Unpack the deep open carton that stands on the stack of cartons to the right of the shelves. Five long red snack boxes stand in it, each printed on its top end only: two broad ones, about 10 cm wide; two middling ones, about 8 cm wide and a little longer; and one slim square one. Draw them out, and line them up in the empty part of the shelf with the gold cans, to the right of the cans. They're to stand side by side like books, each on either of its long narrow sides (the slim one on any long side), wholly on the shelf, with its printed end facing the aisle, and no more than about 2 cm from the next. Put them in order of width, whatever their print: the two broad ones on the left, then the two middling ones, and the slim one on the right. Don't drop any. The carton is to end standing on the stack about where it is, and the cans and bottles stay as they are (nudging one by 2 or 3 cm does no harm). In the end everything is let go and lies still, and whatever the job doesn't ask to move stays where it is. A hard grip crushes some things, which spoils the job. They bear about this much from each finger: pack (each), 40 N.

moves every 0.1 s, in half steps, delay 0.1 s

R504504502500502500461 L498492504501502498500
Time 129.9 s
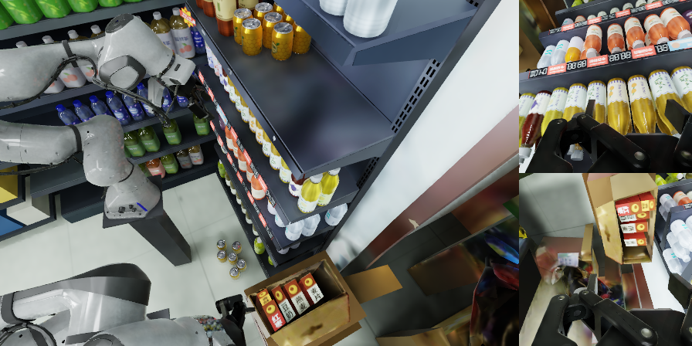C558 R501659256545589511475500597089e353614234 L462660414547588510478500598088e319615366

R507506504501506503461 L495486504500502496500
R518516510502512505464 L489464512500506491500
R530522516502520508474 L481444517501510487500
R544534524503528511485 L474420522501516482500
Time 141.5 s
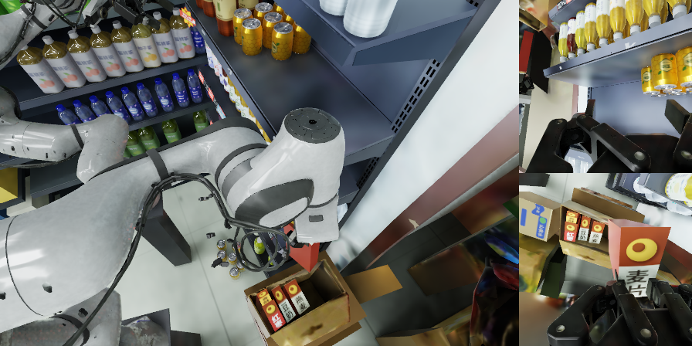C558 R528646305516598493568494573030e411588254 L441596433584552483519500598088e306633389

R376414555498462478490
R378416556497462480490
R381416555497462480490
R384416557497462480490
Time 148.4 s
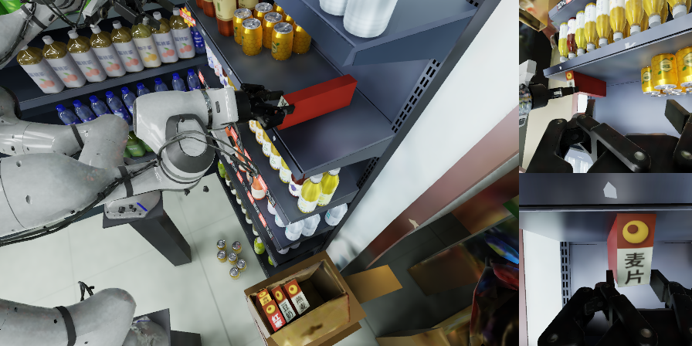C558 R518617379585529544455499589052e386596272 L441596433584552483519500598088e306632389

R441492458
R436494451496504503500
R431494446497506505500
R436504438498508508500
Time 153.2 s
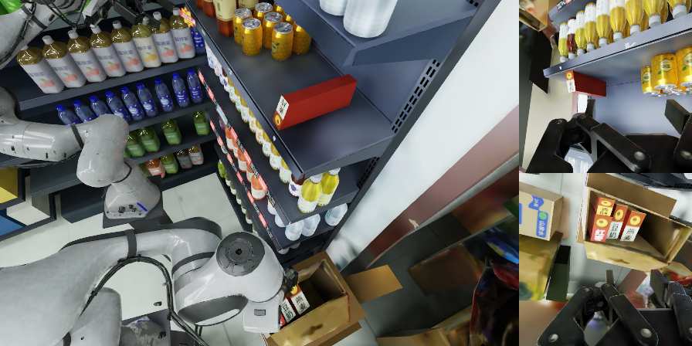C558 R515685274522597493574488566052e389591248 L441596433584552483519500598088e306632389

R505578482508518532500
R503580486507516529500
R501582489505514528500
R501584494507512524500
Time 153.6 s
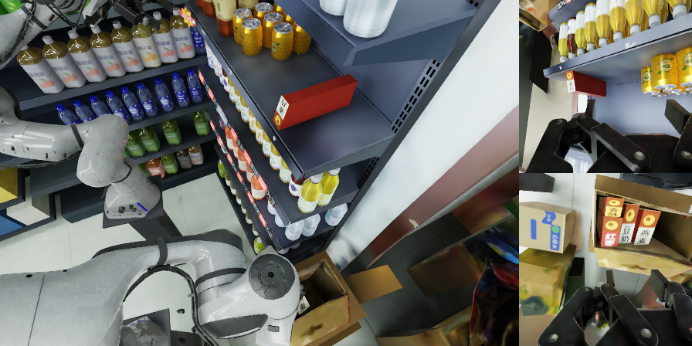C558 R516695269511599494581495558052e400588250 L441596433584552483519500598088e306632389

R504584497506510522500
R504586500506508517500
R504588502506508515500
R503590504505506512500
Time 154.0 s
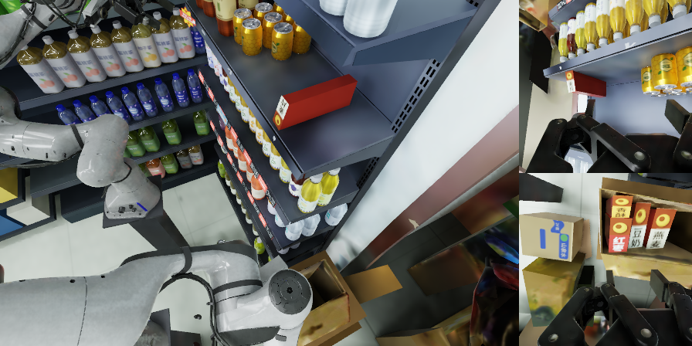C558 R516704266503600495584500554052e408588250 L441596433584552483519500598088e306632389

R500592504505504512500
R494594506504504509500
R492590507502502508500
R489574508502502508500
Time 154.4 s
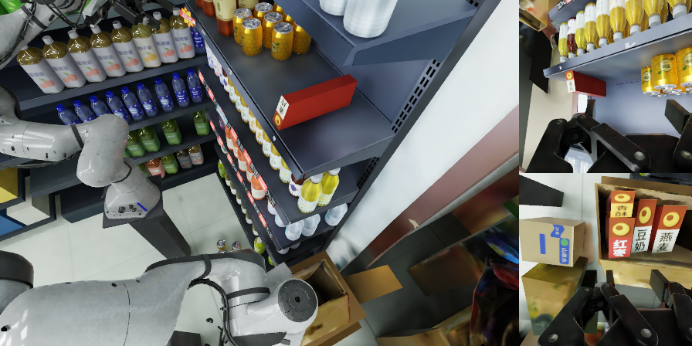C558 R518717265500600497586502552052e419588251 L441596433584552483519500598088e306632389

R488564505502500505500
R488556505
R486550504
R485546503
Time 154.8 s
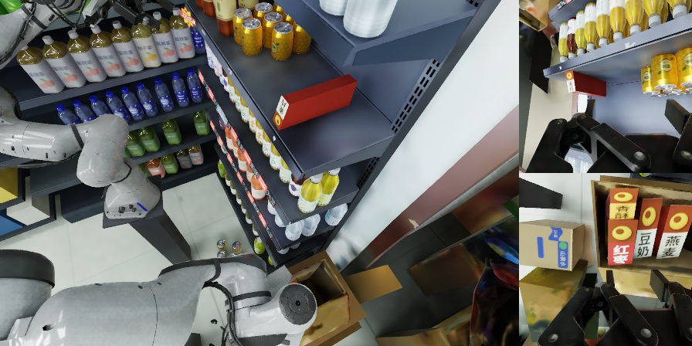C558 R518724266499600497586502551052e425589251 L441596433584552483519500598088e306632389

R486542501
R487536502
R486534501
R486536501
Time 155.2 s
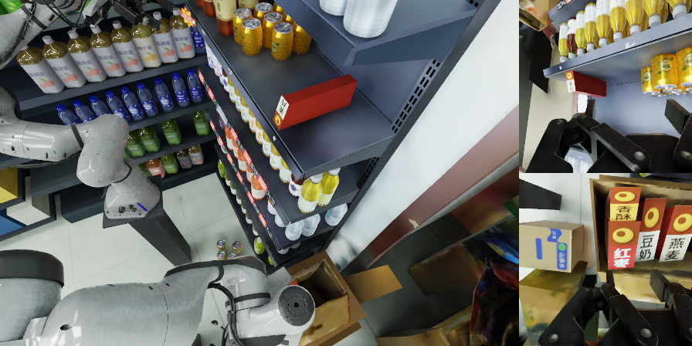C558 R518727266499600498586502551052e428589251 L441596433584552483519500598088e306632389

R486538501
R486534501499498506500
R487530499499498506500
R487524499
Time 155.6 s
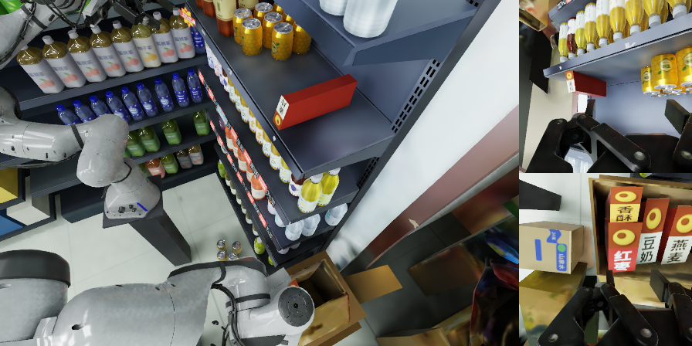C558 R518730266499600498586502551052e429589251 L441596433584552483519500598088e306632389

R488520500
R488518500
R488518500
R490516501
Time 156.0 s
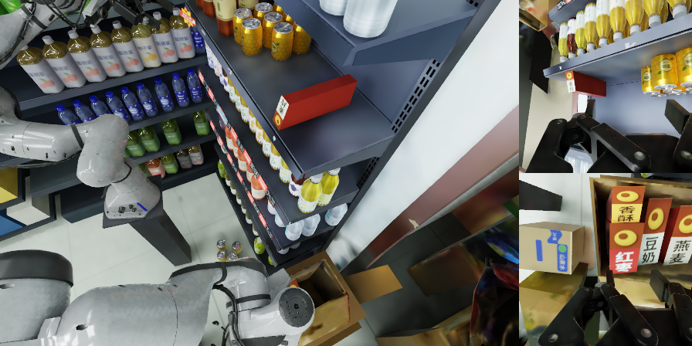C558 R518730266498600498586502550052e430590251 L441596433584552483519500598088e306632389

R493512501
R495506502
hold
R501498503
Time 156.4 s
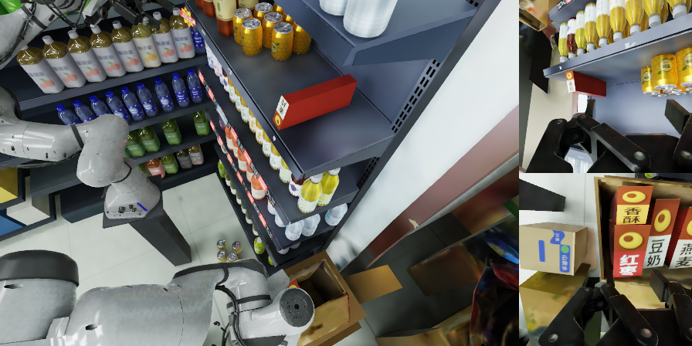C558 R516733266496600498586504551052e432590251 L441596433584552483519500598088e306632389

R501496503
hold
hold
hold
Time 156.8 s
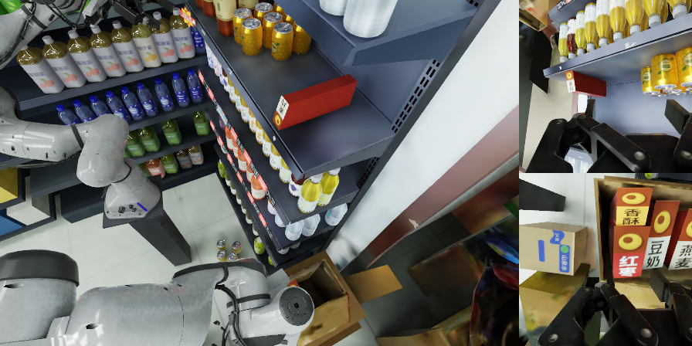C558 R516733266497600498586504551052e432590251 L441596433584552483519500598088e306632389

hold
R500504500
R500510500499500502500
R500524500
R498538499
R500538500
R497540501
R497538501
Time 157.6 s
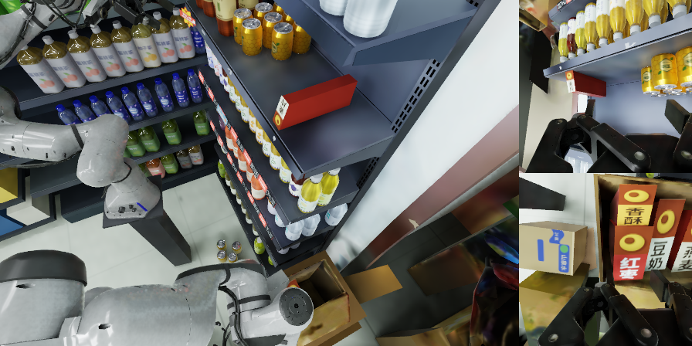C558 R516736266496600497585504552052e435591251 L441596433584552483519500598088e306632389

R497534501
R497528501
R498526499
R498526499
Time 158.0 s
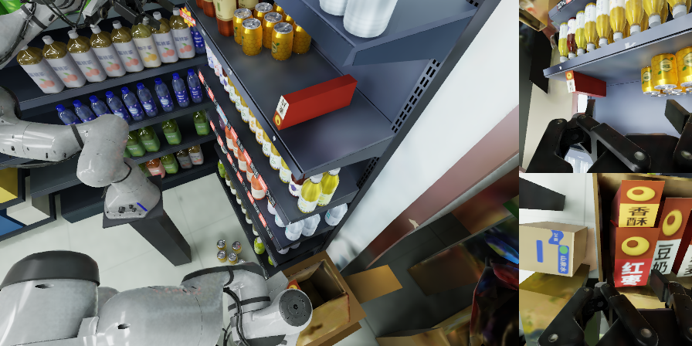C558 R516740266496600497585505552052e438592252 L441596433584552483519500598088e306632389

R497526501
R496528500
R496524500
R494518499
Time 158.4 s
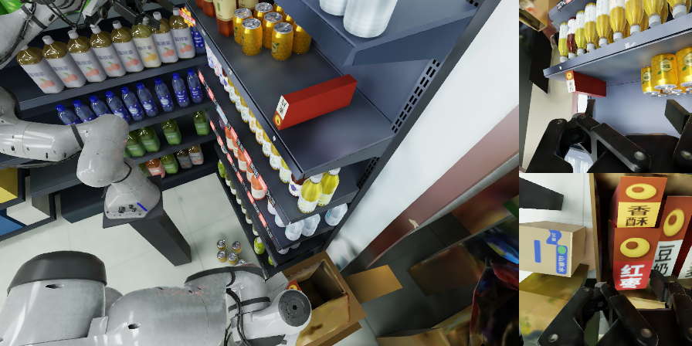C558 R517742266497600497585504552052e440593252 L441596433584552483519500598088e306632389

R494514499
R495510497
R495510497
R495508497
R495508497
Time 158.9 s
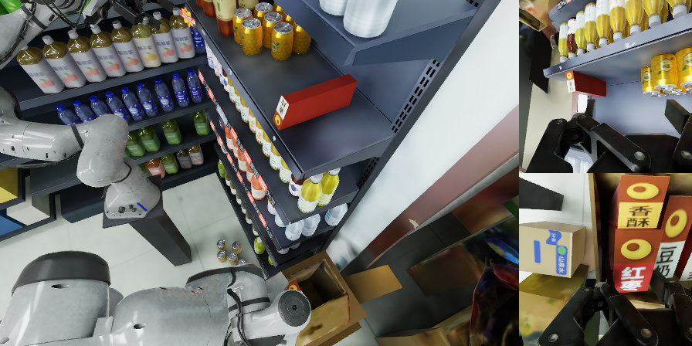C558 R517743266497600498585504552052e441593252 L441596433584552483519500598088e306632389

R495508497
R496506498
R496504498
R496502498
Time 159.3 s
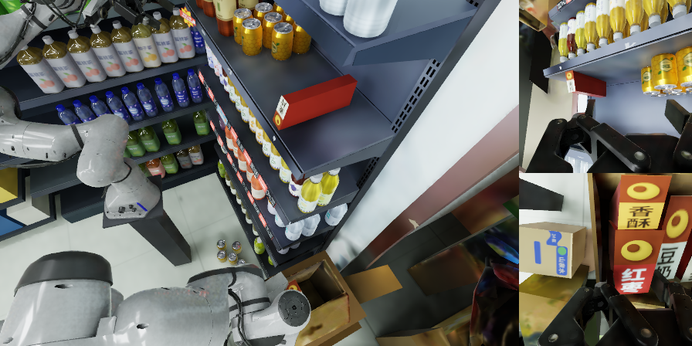C558 R516744266497600497586504551052e442593252 L441596433584552483519500598088e306632389

hold
hold
hold
R496500498500500500460
R496500498500500500460
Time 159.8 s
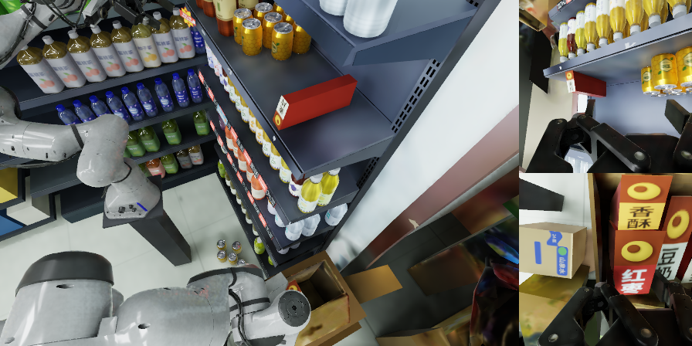C558 R516744266496600497586505551050e442593252 L441596433584552483519500598088e306632389

R498498499500500500460
R501496503500500500461
R501496503500500500467
R499496502500500500467
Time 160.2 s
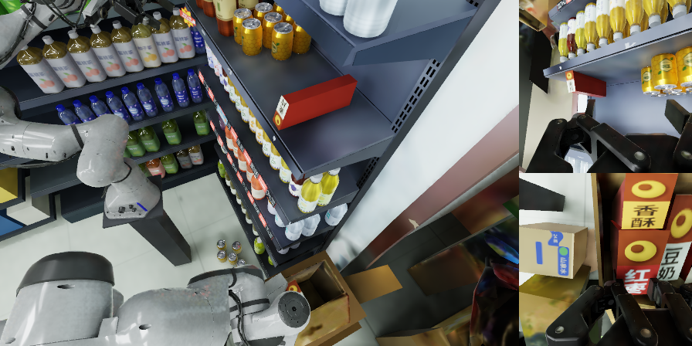C558 R516745265496600497586505551033e442593252 L441596433584552483519500598088e306632389

R499486502500500500467
R501476503
R501446503
R501418503
R506378506
R510348510
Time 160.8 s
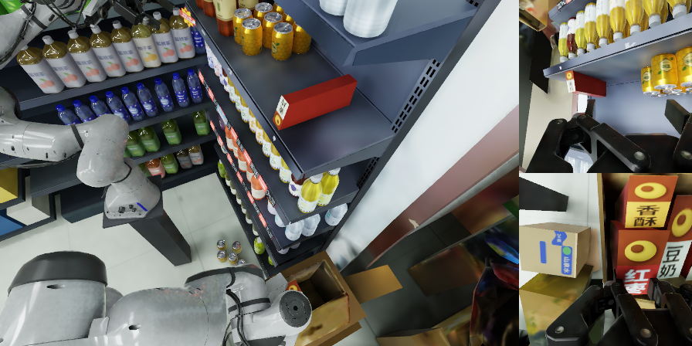C558 R515741264494600496586507551033e438592252 L441596433584552483519500598088e306632389

R510330515
R509322516503498495490
R507322516505496496490
R506326515506496497490
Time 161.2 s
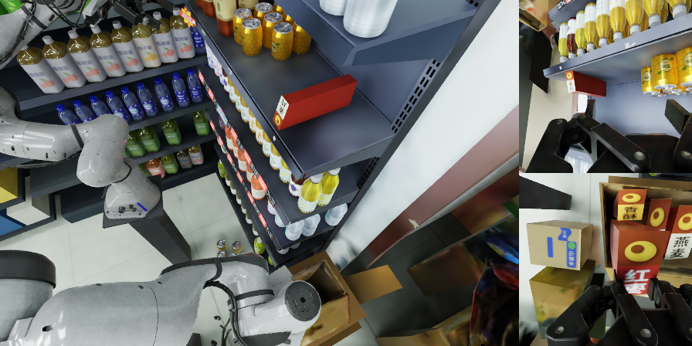C558 R516720264494600494586508550033e423588251 L441596433584552483519500598088e306632389

R505330516506496497490
R506332517506496497490
R506332522506494497490
R504332525507492495490
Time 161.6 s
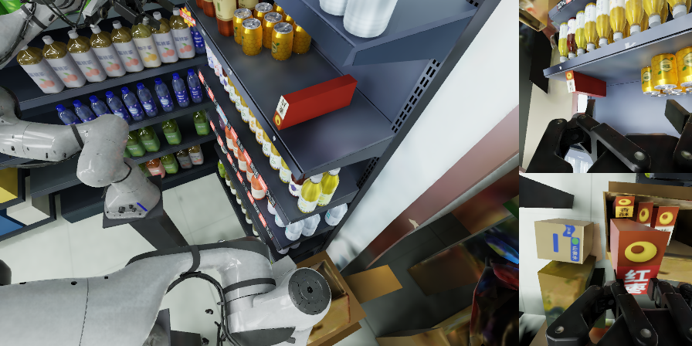C558 R516697265495600494587507550033e410588250 L441596433584552483519500598088e306632389

R495336538507488492490
R486338550507484492490
R469348570505474487490
R458356584504468484490
